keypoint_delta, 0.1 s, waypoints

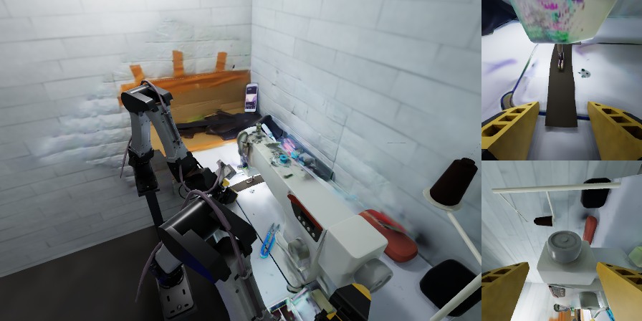R 221 511 216, 79 -4 62, 2 100 3, 93. L -37 666 702, 73 53 44, 51 0 -86, 66. Camera 680, 0 60 80, 100 0 0

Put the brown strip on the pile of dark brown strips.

R499500501502496498502506497 L499506501495503506501501497
